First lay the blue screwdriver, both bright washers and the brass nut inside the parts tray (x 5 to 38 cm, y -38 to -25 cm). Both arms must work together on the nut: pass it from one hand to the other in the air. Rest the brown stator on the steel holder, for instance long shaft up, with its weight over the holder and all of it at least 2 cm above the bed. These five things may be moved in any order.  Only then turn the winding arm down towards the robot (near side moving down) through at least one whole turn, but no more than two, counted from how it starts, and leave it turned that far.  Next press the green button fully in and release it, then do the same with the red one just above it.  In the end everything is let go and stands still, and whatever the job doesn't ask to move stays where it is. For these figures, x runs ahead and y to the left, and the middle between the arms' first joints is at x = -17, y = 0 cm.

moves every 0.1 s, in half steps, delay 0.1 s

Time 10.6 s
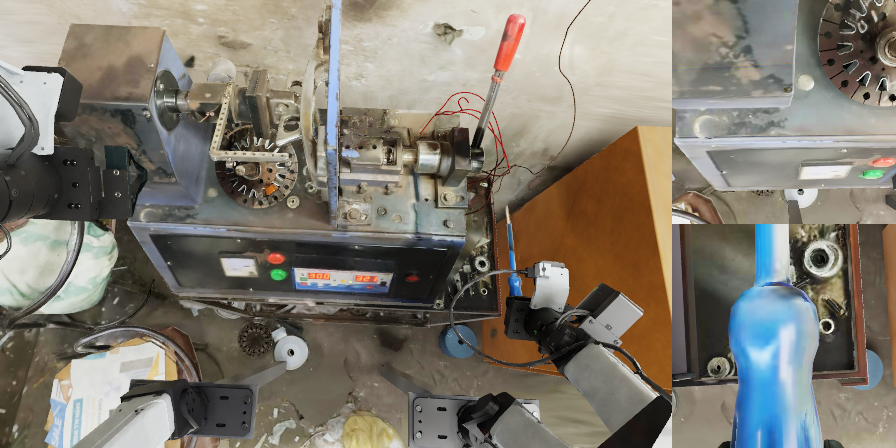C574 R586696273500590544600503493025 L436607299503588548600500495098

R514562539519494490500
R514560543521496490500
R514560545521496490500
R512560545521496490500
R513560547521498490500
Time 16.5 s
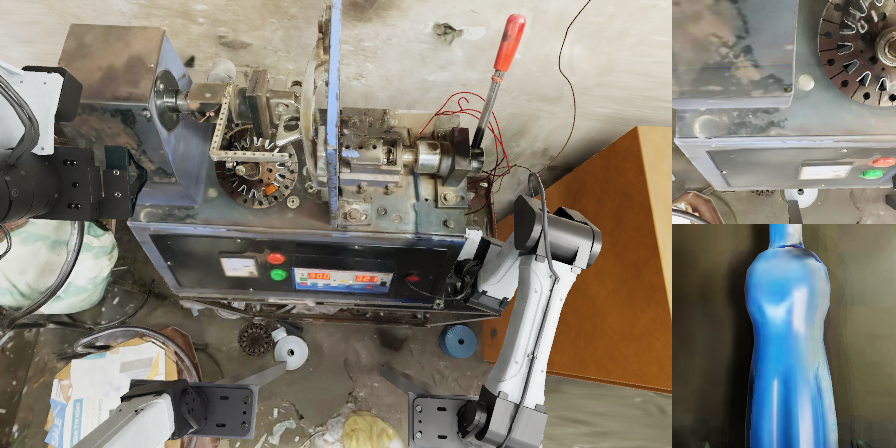C574 R577757306499587549600501501039 L436607299503588548600500495098

R539434504516500496500
R549444489518500496500
R555438467518500496500
R554432461518498494500
R542416480519494492500
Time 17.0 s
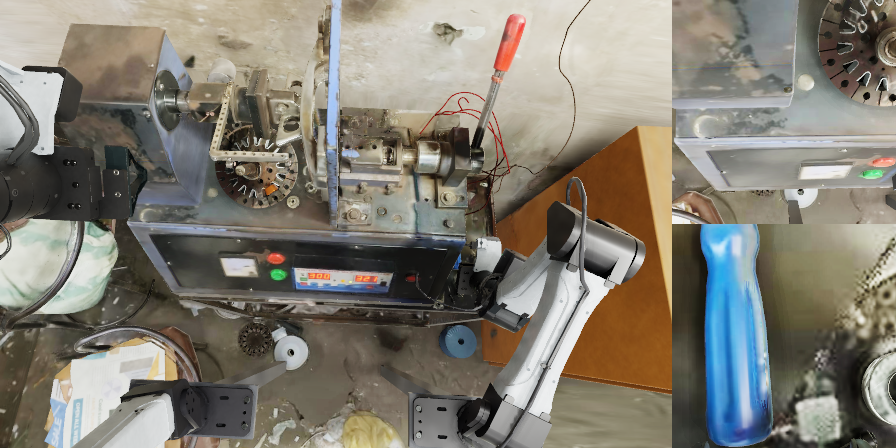C574 R584747296500586551600502495039 L436607299503588548600500495098

R534402495521492492500
R528394497519490492500
R520420504517492492500
R512424501512492495500
R499422494506492497500
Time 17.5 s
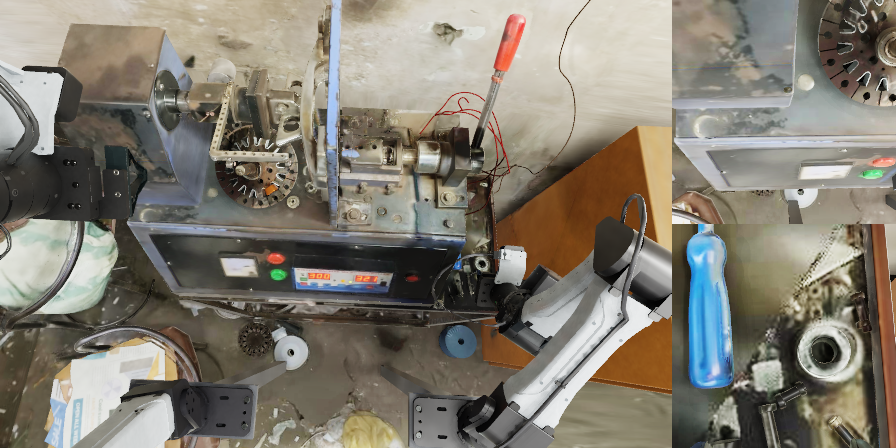C574 R589732292502582557600500496039 L436607299503588548600500495098

R493406489504492498500
R499424494506494497500
R495430488
R486434477
R486416477
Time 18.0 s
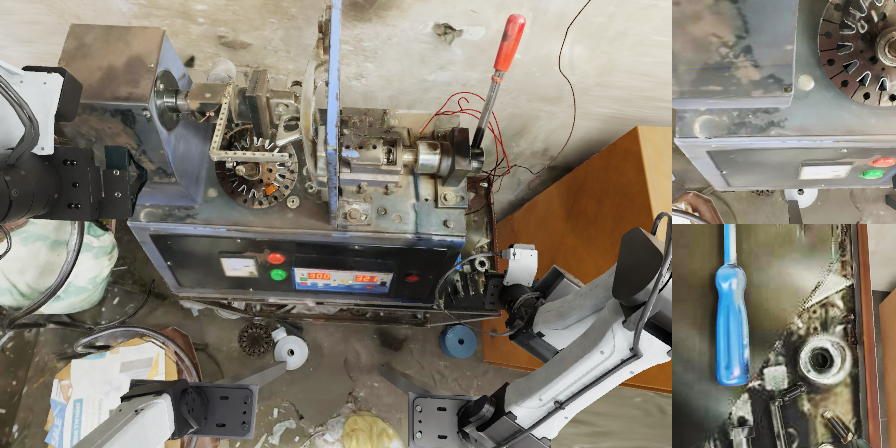C574 R587718290502581559600499498039 L436607299503588548600500495098

R491432485
R480440484498494502500
R467444475494494505500
R457430470494494505500
R466444479496494504500
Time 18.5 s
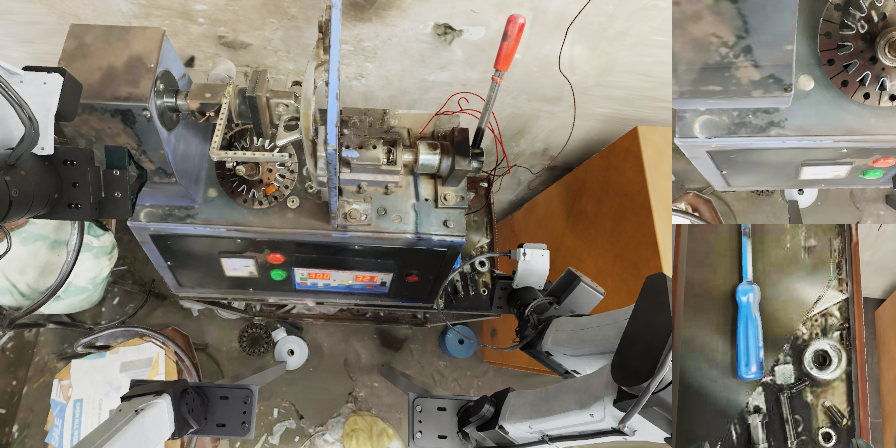C574 R585702288503579561600498499039 L436607299503588548600500495098

R456454476495494507500
R445462469493496509500
R439454470495496509500
R440448478498496504500
R439454476496498504500
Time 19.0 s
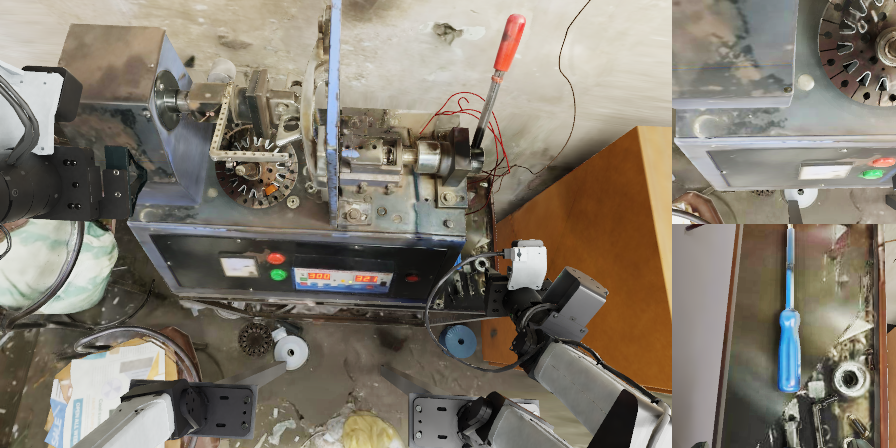C574 R576688287499576565600498505039 L436607299503588548600500495098

R429464473495498507500
R429468473495500507500
R431472474494502505500 L483512486504504500489
R435474476494504505500 L463526469510510499489
R442470481496506502500 L450534457516514498482
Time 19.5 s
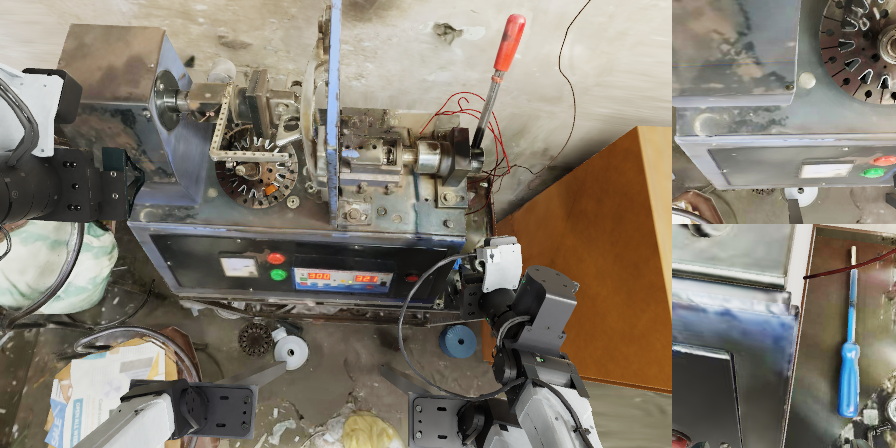C574 R557677285490573567599499516039 L433611297502589546600499496088

R447464487500506500500 L454526458524520498488
R447454497506506499500 L463518467528528499482
R448442507510508499500 L463520473528532499488
R447440513514510501500 L463524475528534499482
R445440517518510500500 L465524475528536499488
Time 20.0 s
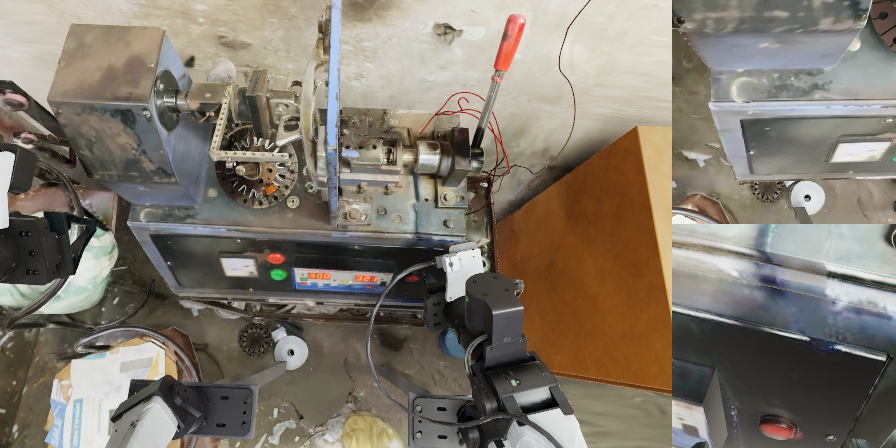C574 R542672282484573566597501523039 L421618286505585553600498494063

R444442521522512500500 L469524475530536499482
R444444527524512500500 L471522473530538501488
R441442536528512501500 L489512487524532500493
R436436542535512505500 L508502499518528498500
R428434547539512508500 L523494510514522497500
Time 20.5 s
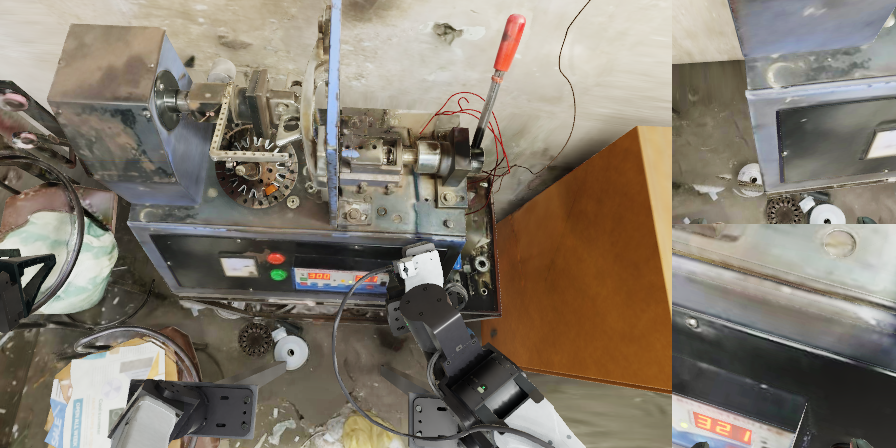C574 R527668282482570569596497529039 L410624279510579561599500484042

R425432551543512510500 L525492508512514495500
R423434554545512512500 L521494506507510493500
R419432556548510514500 L520496504507508491500
R415430556548510516500 L518496502505506491500
R411428557548508516500 L518496502505506491500
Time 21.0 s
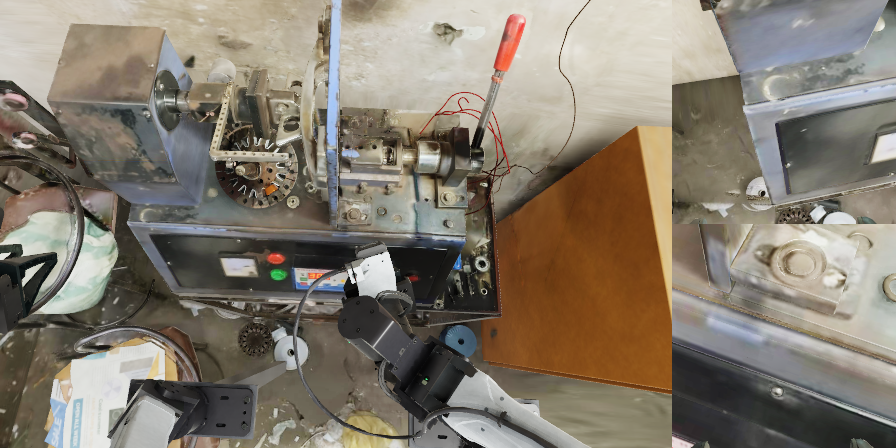C574 R512667285482560578594489531039 L411624280512577562598502478042

R409428555548508516500 L518496504505504491500
R409428553548506516500 L518496504505504491500
R410430549548504514500 L518496504505504491500
R412430547548504514500 L516496502505504491500
R412432545546504514500 L516496502505504491500
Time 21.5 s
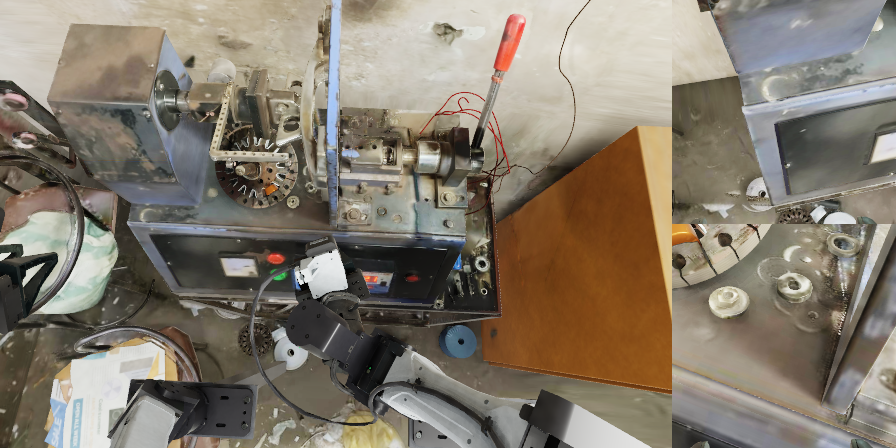C574 R494665291478544587594485531039 L411624279513577562597502478042

R412432543545502512500 L516496502505504491500
R414434546543502512500 L518496504505504489500
R418436550541502510500 L518496504505504489500
R448442541533504511500 L516498502505504491500
R460446546529504509500 L512498503503504494500
